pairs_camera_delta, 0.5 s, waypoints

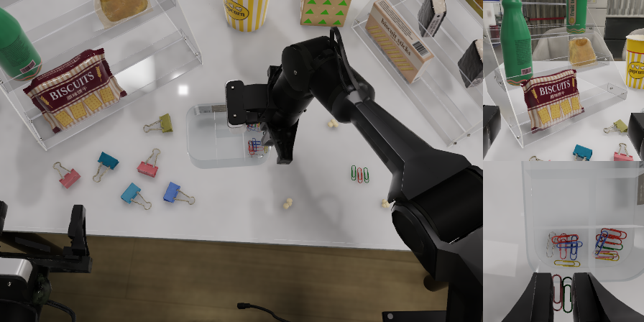R 45 -48 845, -22 37 90, -7 -93 36, 11. L -277 71 693, 5 -92 39, 100 7 4, 90. Camera 850, 0 -36 -93

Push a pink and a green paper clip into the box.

R: position x=-21 y=-5 z=+2 rotation rx=+0.5 ry=-1.0 rz=-0.1 grip=-2 | L: rotation rx=+0.0 ry=+0.1 rz=+0.0
